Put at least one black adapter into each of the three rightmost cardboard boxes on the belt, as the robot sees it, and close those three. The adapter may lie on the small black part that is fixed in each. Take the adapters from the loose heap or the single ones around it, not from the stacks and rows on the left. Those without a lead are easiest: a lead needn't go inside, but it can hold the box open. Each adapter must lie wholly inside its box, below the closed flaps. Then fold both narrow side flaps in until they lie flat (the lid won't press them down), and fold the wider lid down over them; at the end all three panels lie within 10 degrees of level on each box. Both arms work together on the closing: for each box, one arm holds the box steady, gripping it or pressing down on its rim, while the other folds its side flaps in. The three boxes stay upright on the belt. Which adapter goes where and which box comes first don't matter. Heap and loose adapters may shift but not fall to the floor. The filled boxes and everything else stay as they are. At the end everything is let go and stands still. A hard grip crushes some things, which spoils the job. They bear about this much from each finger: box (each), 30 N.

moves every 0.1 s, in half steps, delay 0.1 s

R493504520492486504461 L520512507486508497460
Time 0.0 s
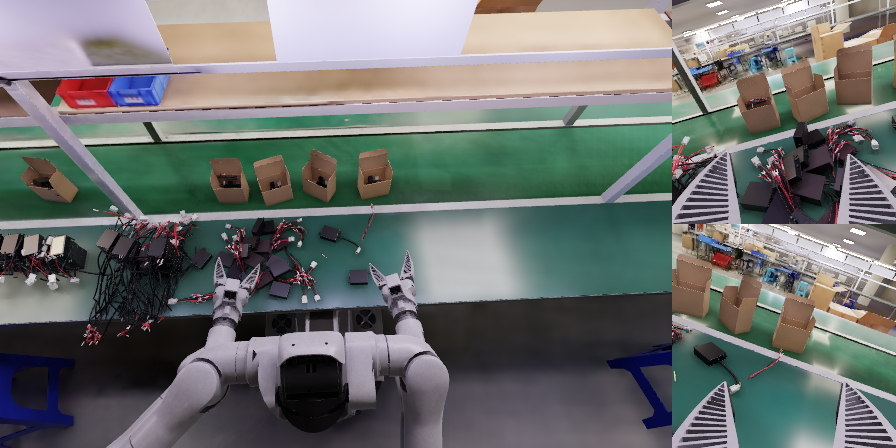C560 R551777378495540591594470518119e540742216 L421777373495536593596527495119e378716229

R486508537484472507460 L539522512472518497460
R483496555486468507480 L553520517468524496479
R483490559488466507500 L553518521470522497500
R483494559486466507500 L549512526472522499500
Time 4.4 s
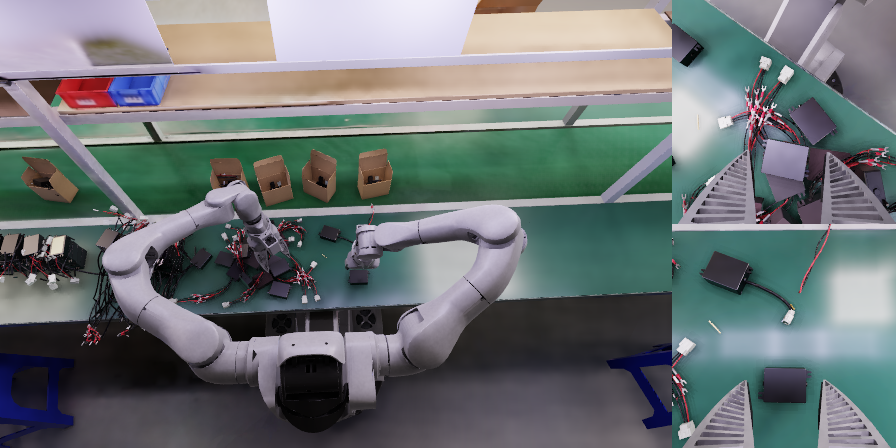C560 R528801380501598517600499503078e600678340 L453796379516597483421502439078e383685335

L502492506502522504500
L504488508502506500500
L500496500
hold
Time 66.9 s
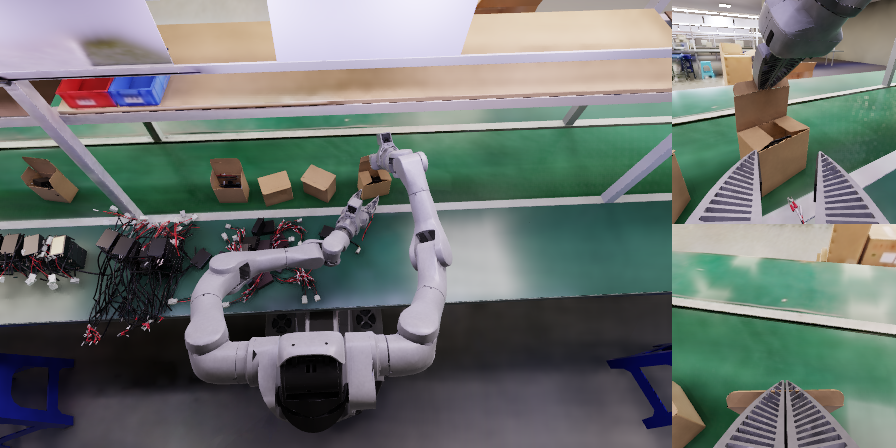C560 R544781491485573566598500522000e563736356 L535790450541530586590499457068e423732352

R517542445e544544462 L433478475496498504505e427496480
R512548455e542536462 L433476475496496504500e429500476
R519544471 L431486469494496504500
R511540479 L433486469494498504500
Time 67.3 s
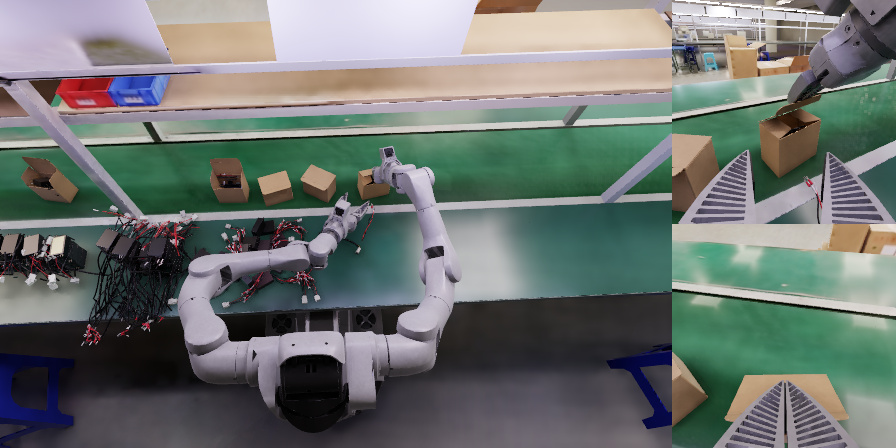C560 R546789481485574565597500522000e571745349 L523787443539536585591499458078e410731349

R507530488 L431480475496498504500
R502520496 L431476477496496504500e439490469
R502478496e520488501 L431474477496496504500e442494465
R502442490e524476507 L434488467494498506500
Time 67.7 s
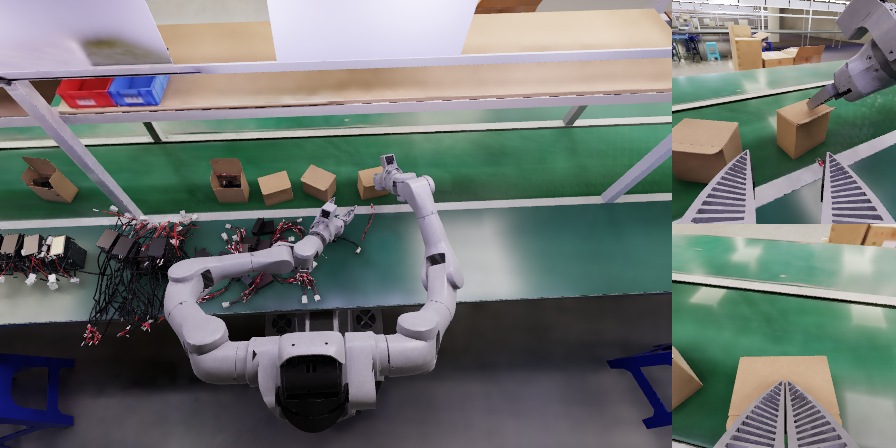C560 R547794478485575565598501522000e573748345 L510784436538541583591499459078e398727344

R515426481504492500540 L431488469496498506500
R512434467506486500540 L431480475496496504500
R518446455508482500540 L431476475496496504500
R515460445508476500540e597478447 L433474475498496506500
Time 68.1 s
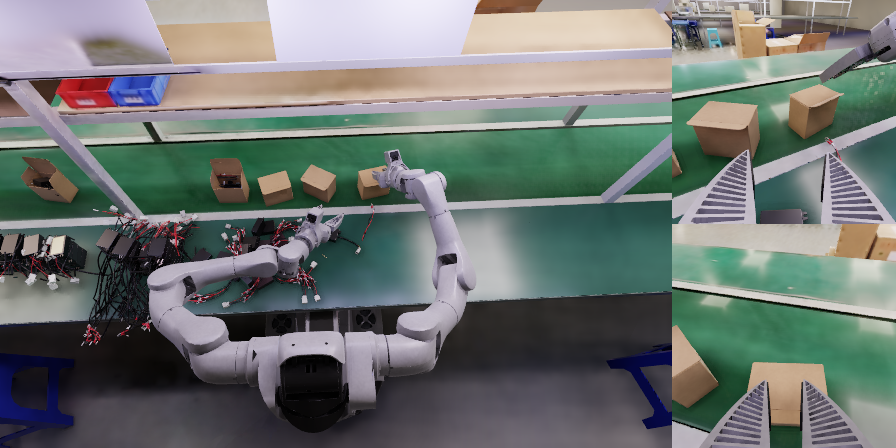C560 R548781473479572566596501529040e582744343 L498784428536547580592498460078e388724337

R518480467506486500533e572476461 L456480490e471490471
R523480475506490498516 L462480494500498502500e473492471
R510476466506486500505 L459492482498500504500
R512476467506486500500 L457488484498498504500
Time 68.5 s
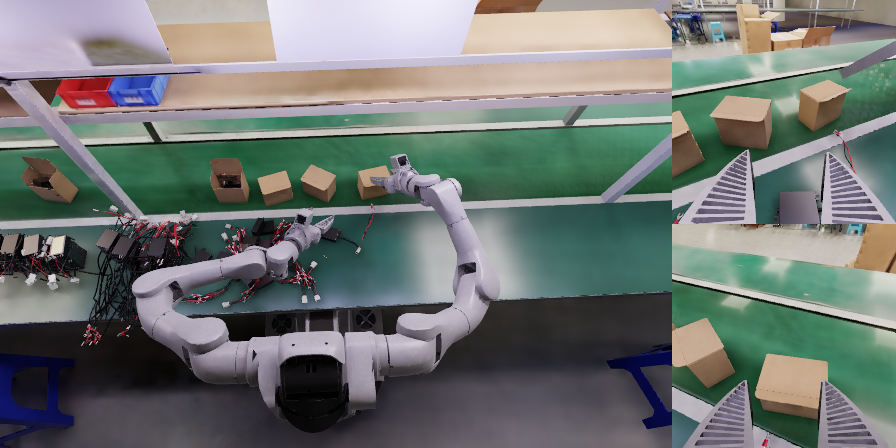C560 R549776465470570565591501541078e595741335 L490782424534550580592499462078e381720332

R511486483504492500500 L472486495
R508494496e521482489 L478482499
R502496502e514484495 L476484497502500502500
R504490506 L478486497
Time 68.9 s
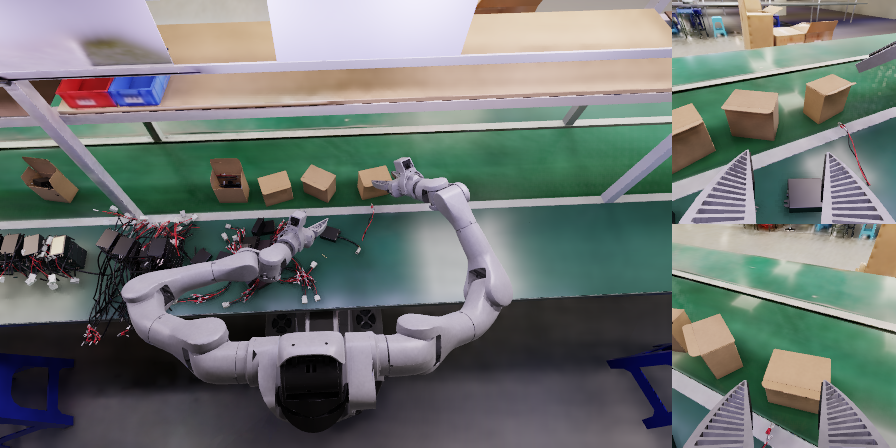C560 R550775461466569564589501545078e601738331 L485782421533553579593499462078e377717328

R500492504 L480484499502498502500
R498496502 L484486499
L486484503
L486486503
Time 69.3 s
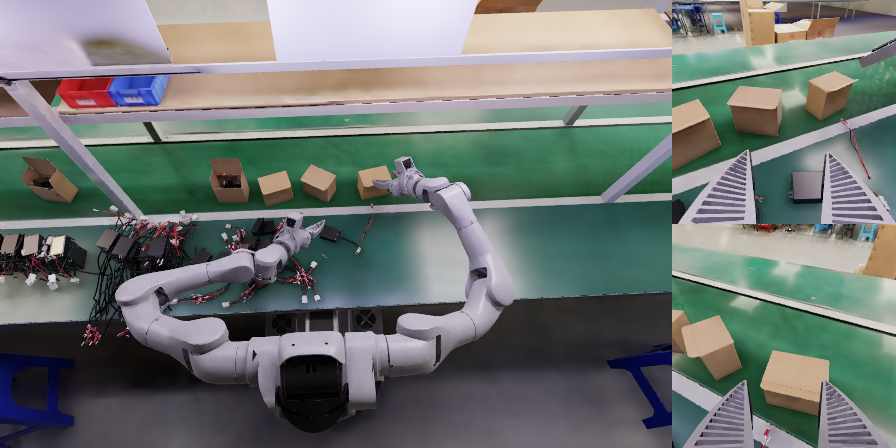C560 R550774461467568565589501545078e602737331 L482781419532554578593499463078e375715325

L488486501502500502500
Re510486496 L488486501
Re510486496 L490484506
R506492504 L494486506
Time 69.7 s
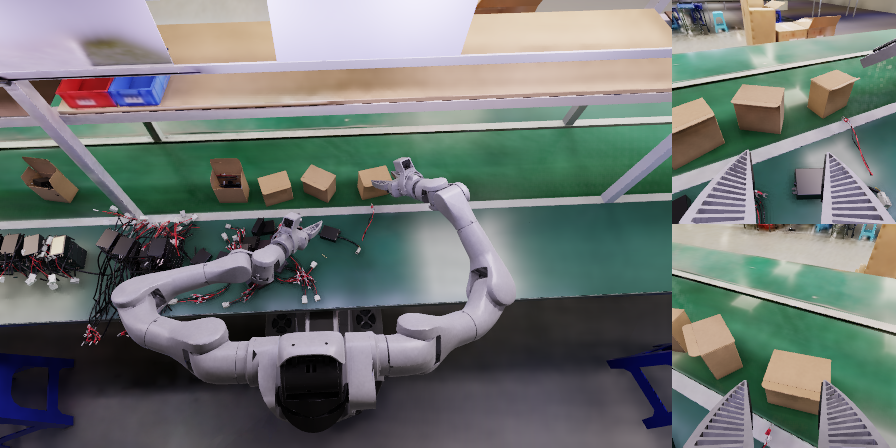C560 R550774461467568565589501545078e602736330 L480781418531554578593500463078e374714324

L498488506
R498504498 L498488506
L498488508
R498504498 L498488508
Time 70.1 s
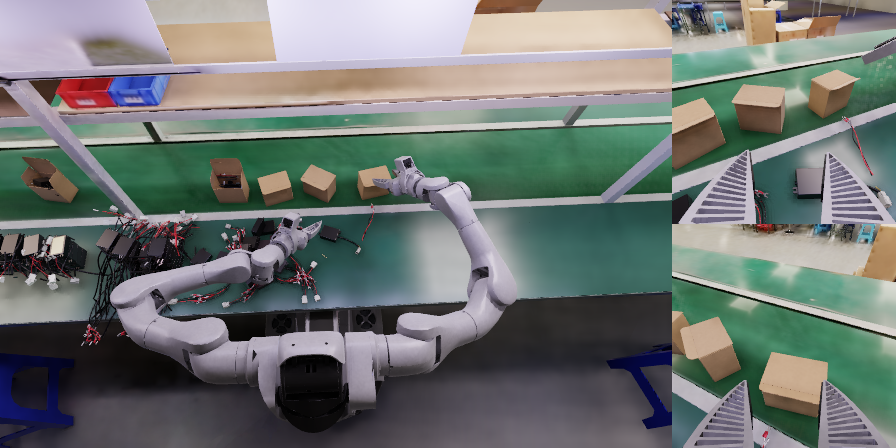C560 R550773462467568565589500545078e603736330 L479781418531554578593500463078e374714324

L498492506
L498494504
L500496502
hold
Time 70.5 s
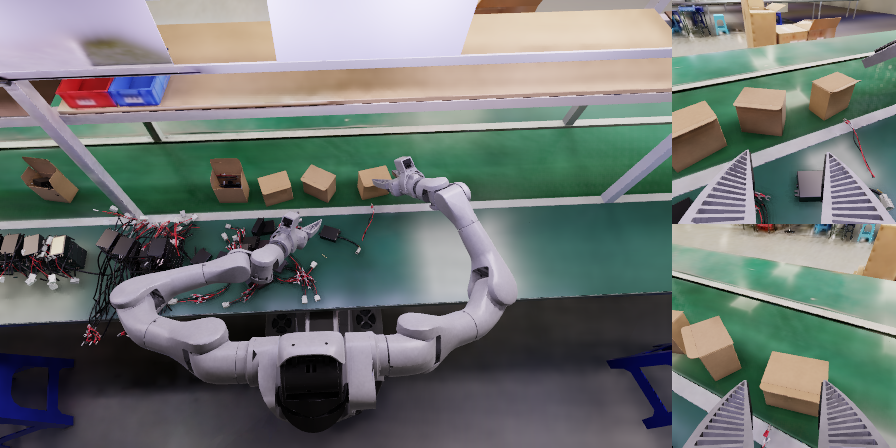C560 R550773462467568565589500545078e603735330 L479780418531554578593500463078e374714323

hold
hold
hold
hold
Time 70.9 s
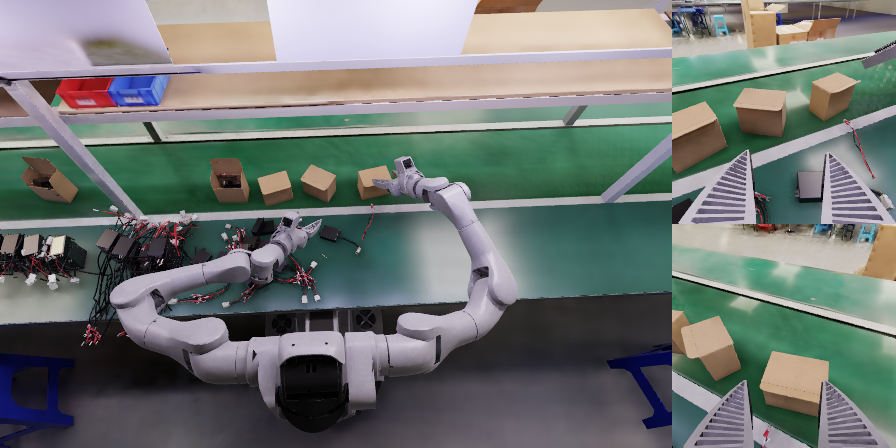C560 R550773462467568565589500545078e603735330 L479780418531553579593500463078e374714323

hold
hold
hold
hold
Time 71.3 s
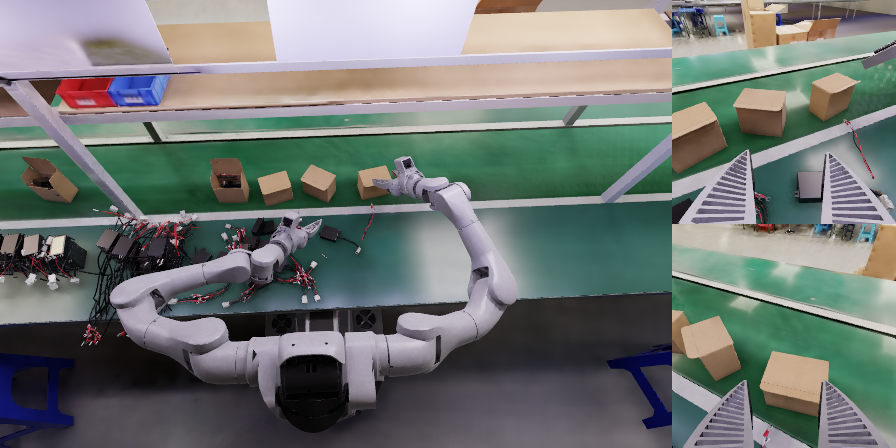C560 R550773462467568565589500545078e603735330 L479779419531553579593500463078e374714323

hold
hold
hold
hold
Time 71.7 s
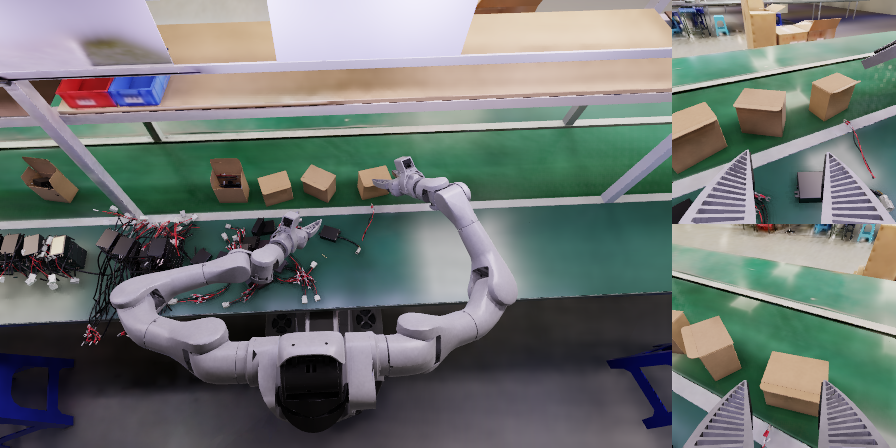C560 R550773462467568565589500545078e603735330 L479779419531553579593500463078e374714323

done
